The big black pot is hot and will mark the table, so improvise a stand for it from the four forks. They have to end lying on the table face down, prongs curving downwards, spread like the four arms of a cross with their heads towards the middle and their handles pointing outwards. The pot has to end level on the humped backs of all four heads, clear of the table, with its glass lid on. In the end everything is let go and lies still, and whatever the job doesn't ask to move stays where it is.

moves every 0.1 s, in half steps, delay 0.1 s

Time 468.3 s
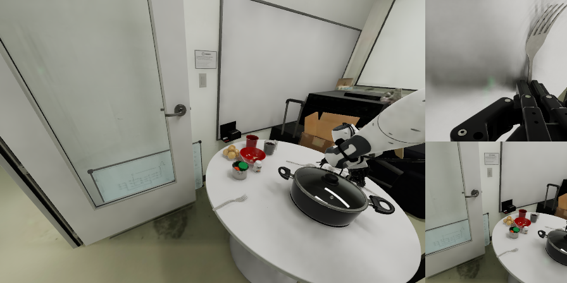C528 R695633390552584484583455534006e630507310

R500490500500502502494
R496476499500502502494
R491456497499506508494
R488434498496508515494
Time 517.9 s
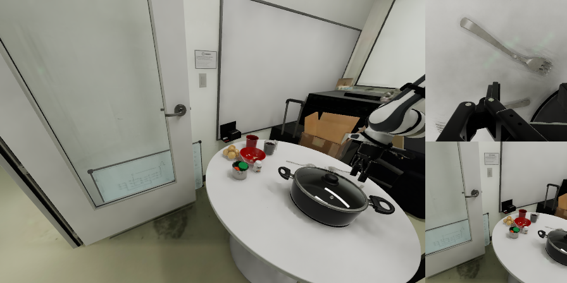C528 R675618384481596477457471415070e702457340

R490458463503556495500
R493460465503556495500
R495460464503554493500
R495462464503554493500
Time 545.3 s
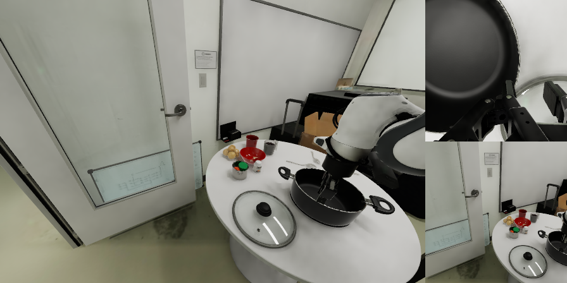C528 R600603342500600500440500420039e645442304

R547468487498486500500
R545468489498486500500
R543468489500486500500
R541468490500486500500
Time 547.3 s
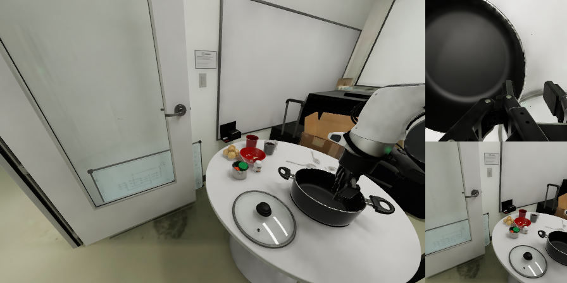C528 R609597340500600500448500415039e651435302

R494504503
R494504503
R496504503
R498506502
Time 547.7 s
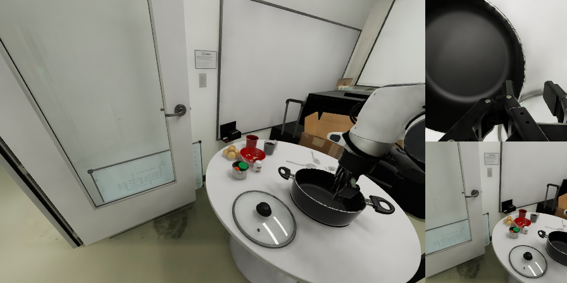C528 R608597340501600500448500415039e650436302

R498506500
R498504500
hold
hold
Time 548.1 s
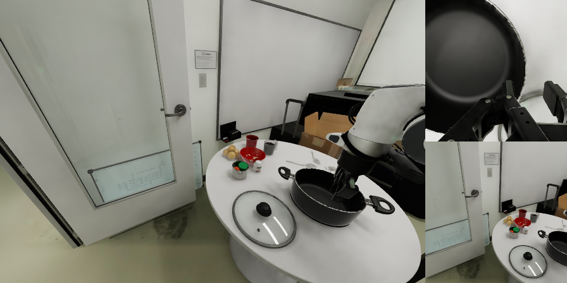C528 R608598340501600500448500415039e650436303

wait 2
R502528500
R502558498
R500576500
R496594503
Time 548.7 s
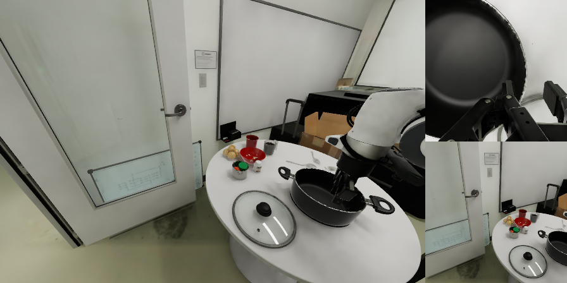C528 R609602340502600499448500415039e648440304

R490604503
R488584504501500506500
R486568504501502508500
R485552506501502508500
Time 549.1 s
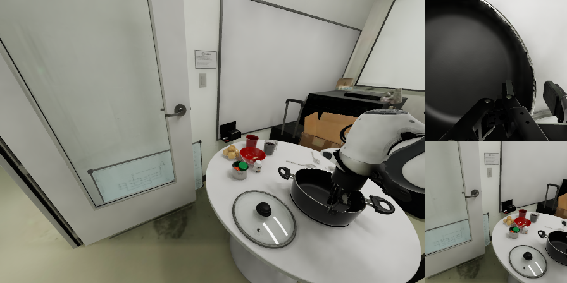C528 R610614339504600499448501415039e643448308

R485530506501500508500
R484516504501500508500
R486506502501500508500
R488502502501500508500
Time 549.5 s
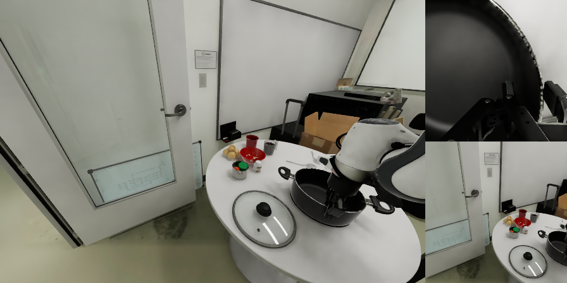C528 R610619340503600499447501415039e641453311

R490500500501500506460
R490500500501498506460
R494500499501498506463
R498500500501498504473
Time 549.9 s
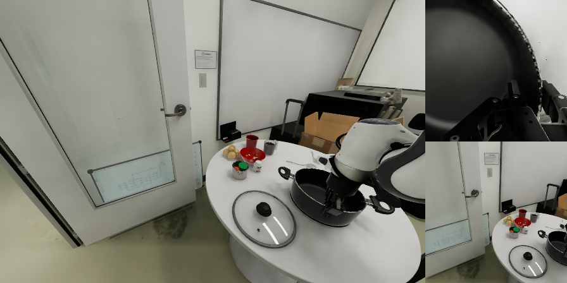C528 R608619340501600499447500415017e641453312

R502502500500500502482
R504500499500500500492
R504486499507500495491
R504472501513500492491
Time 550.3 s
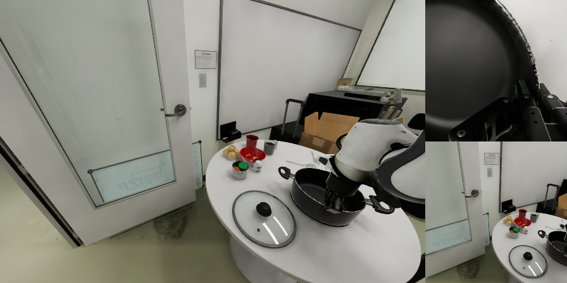C528 R608619340500600499448499415008e641453311

R507450505513500492491
R507430507509502495492
R518418526506502497492
R534410547504504499492
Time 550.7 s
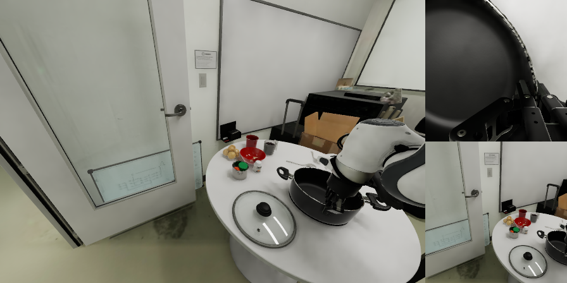C528 R608618340503600503449504414007e639452308

R550414565504504497492
R562424573
R564434575
R562442573
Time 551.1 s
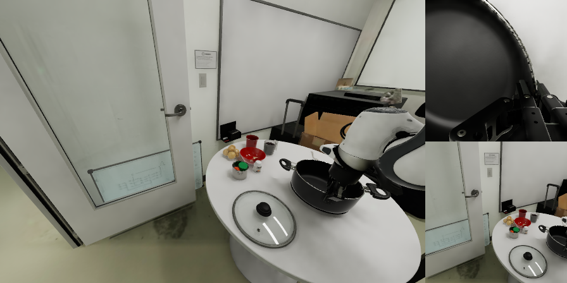C528 R615611351503600505448506415007e645448311

R560448572
R556452572
R552454575
R549454580
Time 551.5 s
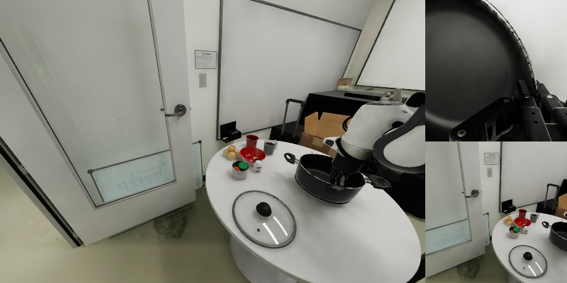C528 R624610361503600505447506415007e651447316

R545456582
R545458582
R545460582
R545464582
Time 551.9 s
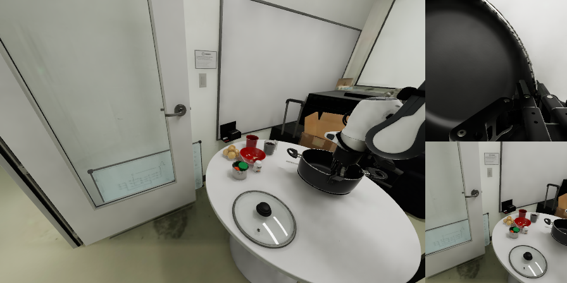C528 R633609372503600505447506415007e657447321

R543466582
R541470585
R541474585
R540478587
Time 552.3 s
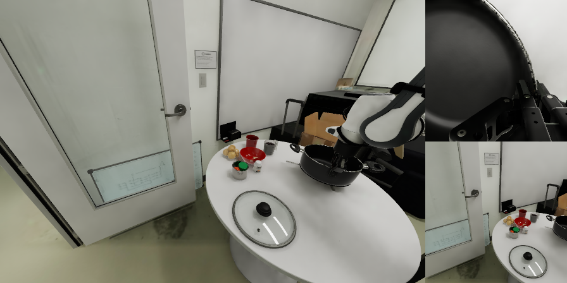C528 R641607383503600505447506415007e663448326

R540480587
R537482585
R522480565
R517482558
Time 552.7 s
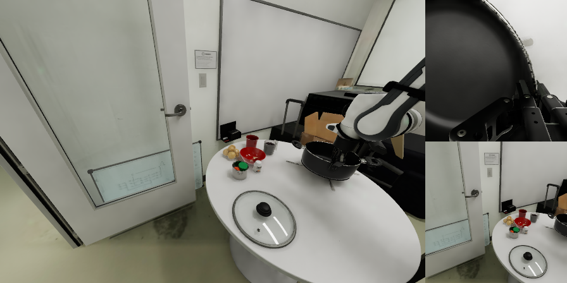C528 R649608394503600505447506415007e667450330

R512482553
R510482551
R507480545
R504486538
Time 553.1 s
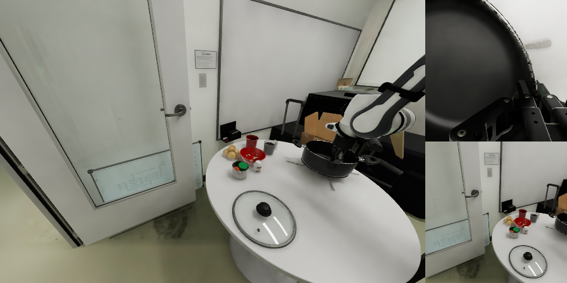C528 R652610399503600505447506415007e670453333

R501488532
R498490527
R496490525
R495486523
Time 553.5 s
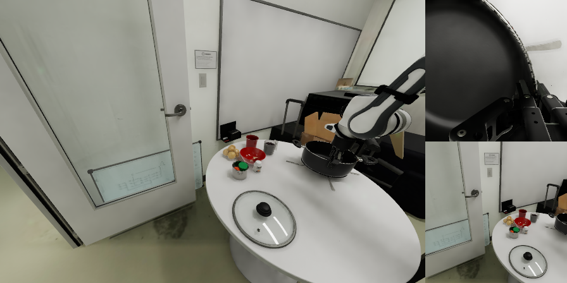C528 R653612401503600504447505415007e671455334

R493486521
R493486521
R493484519
R493480519
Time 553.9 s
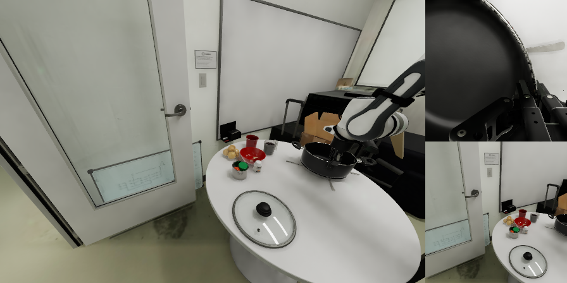C528 R654615401503600504447505415007e671457335

R493476519
R493476517
R493476517
R494476515
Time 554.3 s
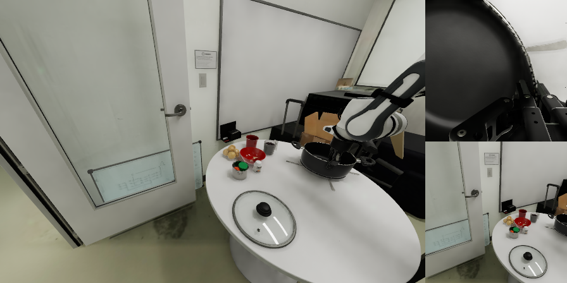C528 R653614403503600505448506415007e671458335

R497480509
R498482502
R502486498
R503488495
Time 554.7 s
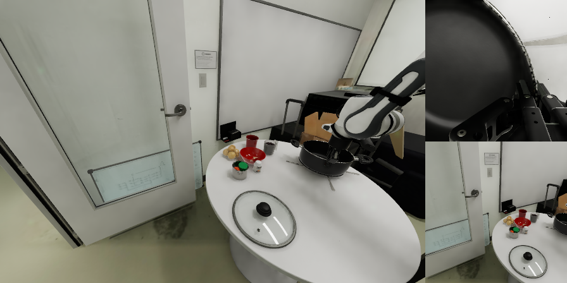C528 R652613404503600505448506415007e671458335

R503492493
R503496493
R505498493
R505500493
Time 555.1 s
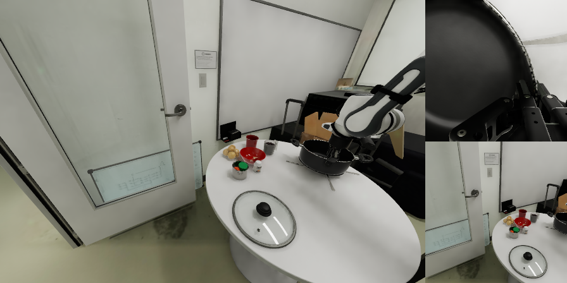C528 R652612404503600505448506415007e671457335

R503500495
hold
hold
hold
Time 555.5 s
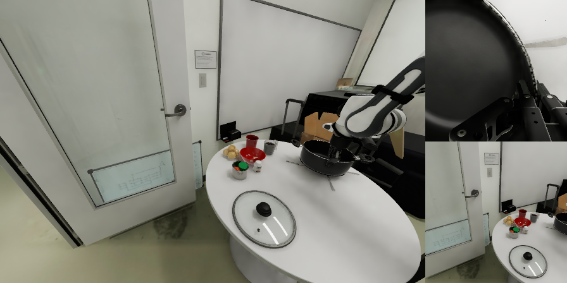C528 R653612403504600504448506414007e671456335

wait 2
R500508502
R498514502
R498520502
R498524502
R499526504
R497526505
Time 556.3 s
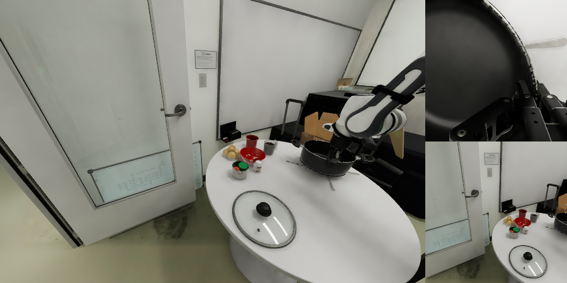C528 R653612403504600504448506414007e670456335

R497524507502502502532
R495522509502502502532
R495518509502502502531
R498520502500502500522
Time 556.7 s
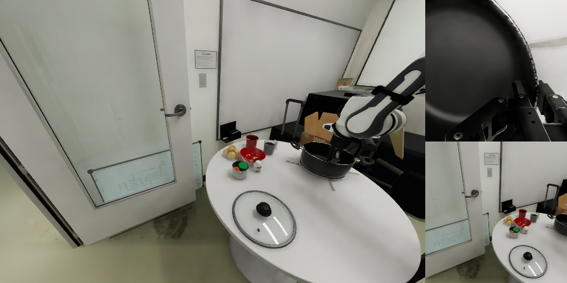C528 R653612404504600505448506415022e670456335

R499508496498502500513
R499494494
R499468494
R500450490
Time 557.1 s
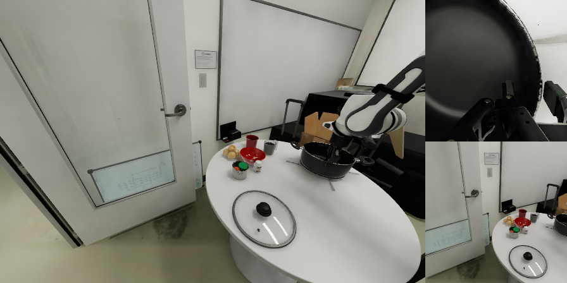C528 R652609406503600507448508415039e671454334

R503436481
R504430475492500499500
R486440460492500499500
R468452448490500498500
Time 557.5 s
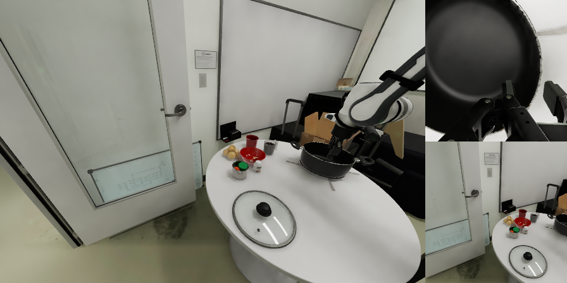C528 R651597407502600509448509415039e671447329

R448476435490500498535
R432494429490500498535
R428506428491500497532
R429512430491500497523
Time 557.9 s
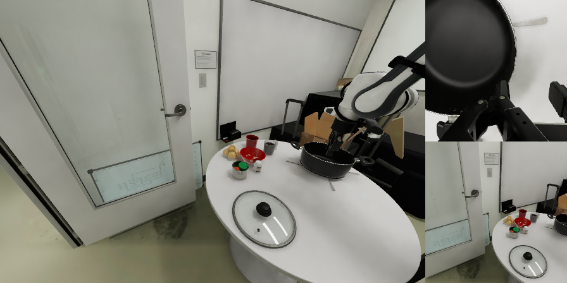C528 R641592400502600508448507415060e669442324

R431514434491500497514
R434514437491502497505
R434514437491502497500
R434514439491502497500
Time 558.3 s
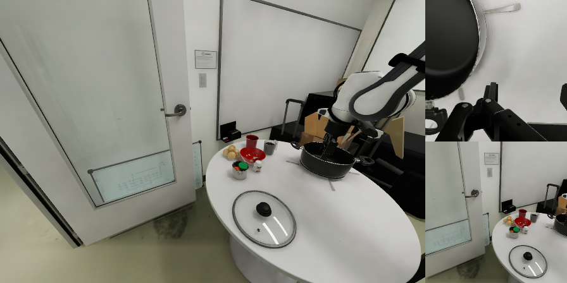C528 R628591393501600507448507415074e663441320

R432514438491502497500
R432514438491502497500
R432516440491500497500
R430516440491500497500
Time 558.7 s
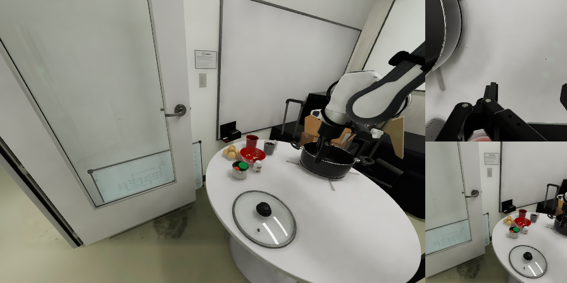C528 R616591385501600506448506415074e658441316

R430518442491502497500
R427518445491502497500
R425518447491502497500
R423522447491502497500
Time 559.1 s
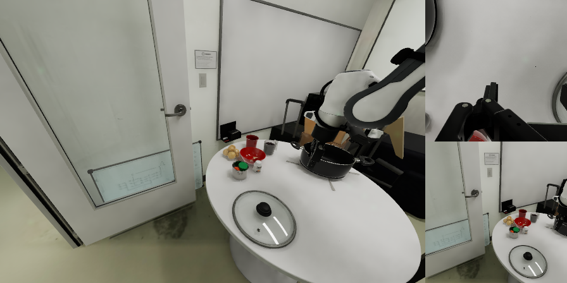C528 R604590377500600506448505415074e653441312

R423526447491502497500
R423530447491502497500
R421534449490502498500
R419538450490502498500
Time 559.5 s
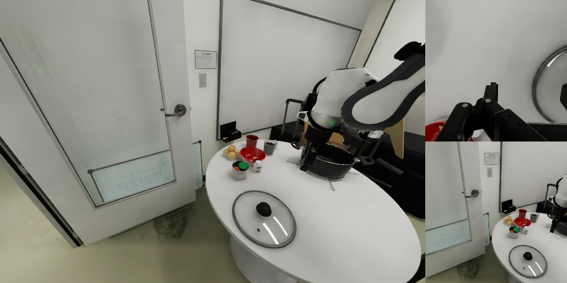C528 R593589369500600506448505414074e649441309

R417540450490502498500
R415544448490502498500
R415546446490502498500
R413548447490502498500
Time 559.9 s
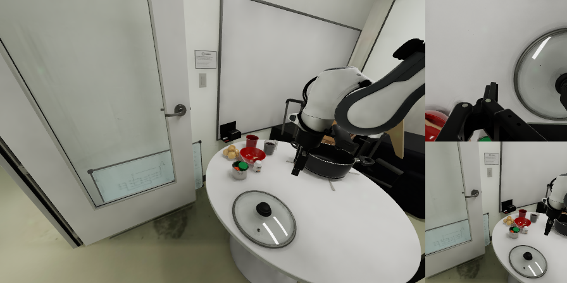C528 R581590363499600505449504414074e644444305

R413550447490502498500
R415552446490502498500
R415556446490504498500
R417562448490504498500e446570490
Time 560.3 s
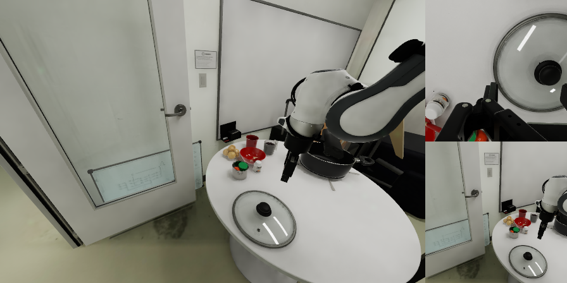C528 R570591356499600504449503414074e640447303

R439556461491504495500
R450566467491502495500
R460572476491502495500
R464574477491502495500
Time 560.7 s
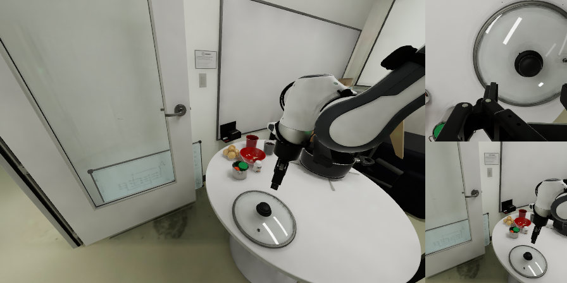C528 R559595350499600503449502414074e634453300

R475566484491504495500
R484566486491504495500
R490566487491502495500
R494564489491502497500
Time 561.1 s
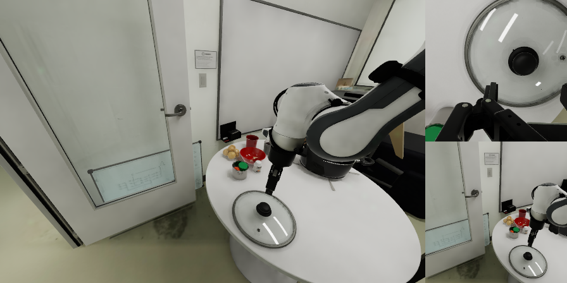C528 R556599349499600503449502414074e632457300

R496564488491502497500
R496562486491502497500
R494560487491502497500
R492558487492502499500
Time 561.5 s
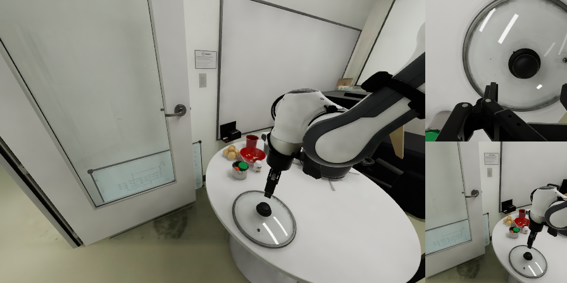C528 R556603349500600503449502414074e630460301

R492558487492502499500
R494552487492502499500
R494548487492502499500
R494544485492502499500
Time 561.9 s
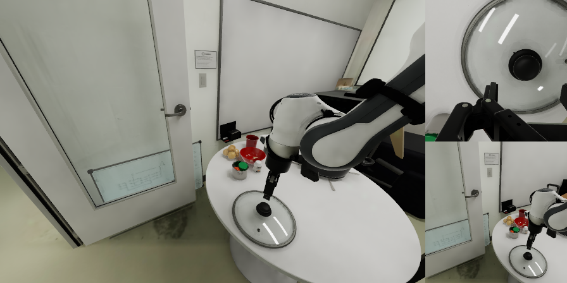C528 R556605349500600503449502414074e630462301

R496540484492502499500
R496540484492502499500
R496540484492502499500
R498536486494502499500
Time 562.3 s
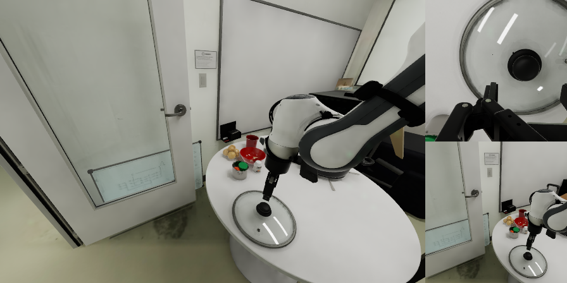C528 R556607349500600502448501415074e629463301

R499526492
R500512498
hold
R500492502
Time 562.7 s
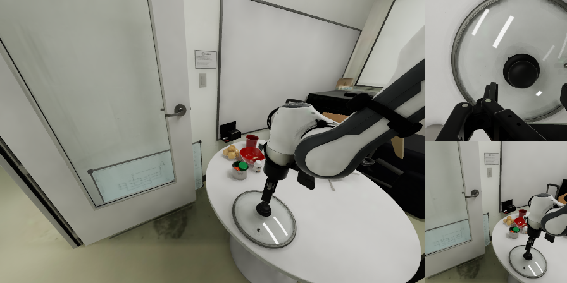C528 R555611348500600500447500415074e628467302

R502492500
R504494499
R506494497
R506494497
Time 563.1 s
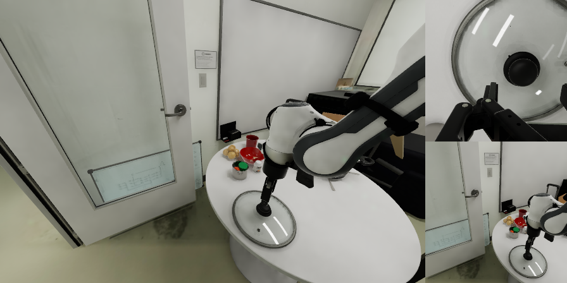C528 R555611348500600500447500415074e628467302

R503494495
R503494495
R504494497
R506496497
R506496497
R506498497
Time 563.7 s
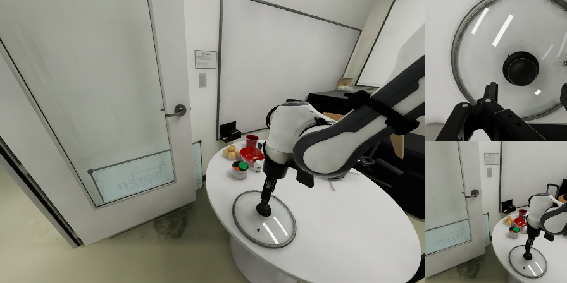C528 R555610348500600500448500415074e628466302

R504498499
hold
hold
hold
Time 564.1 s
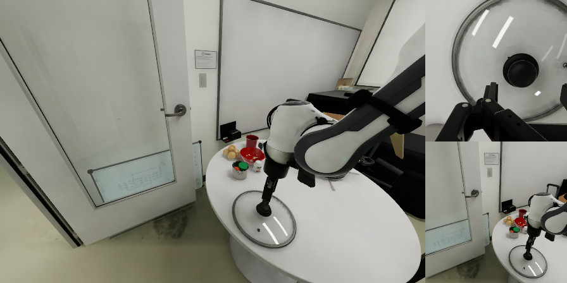C528 R555610347500600500447500415074e628466302

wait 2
R498532502
R496562503
R494570503
R489582506
R481586511
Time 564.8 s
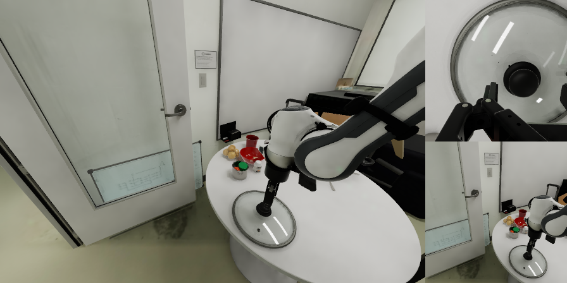C528 R558614346502600498448500415074e628468303

R476572514503500506500
R474558514503500506500
R474538514503500508500
R474526514503500508500
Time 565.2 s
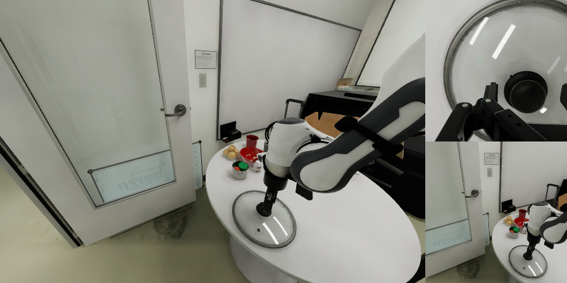C528 R558623346503600498448500415074e626475303

R476518514503500508500
R477518512503500506500
R479518511503500506460
R481520511503500506460
